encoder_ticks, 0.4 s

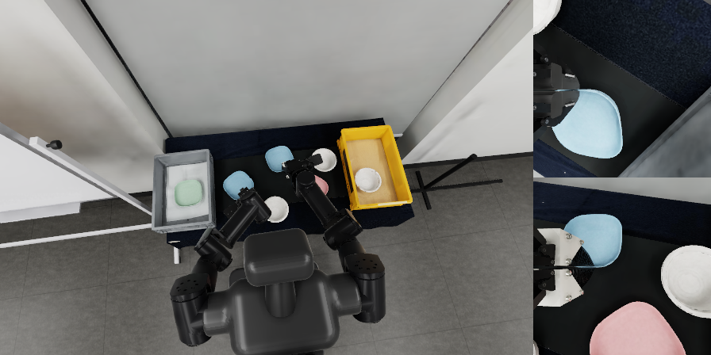R joints -36 -8 35 -53 -117 -8 -55, 611 -122 43, 36 9 -93, -90 -22 -37, 2. L joints -33 3 -54 -60 166 -64 18, 496 91 47, 37 5 -93, 77 54 33, 2. Camera 45 17 1477, 35 -2 -94, -11 -99 -2
1637,1954,2445,1439,715,1953,1418,2,1668,2077,1439,1365,3935,1319,2254,2

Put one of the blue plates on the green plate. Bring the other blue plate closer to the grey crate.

1638,1913,2490,1276,692,1863,1307,0,1650,2145,1396,1119,3885,1127,2372,0
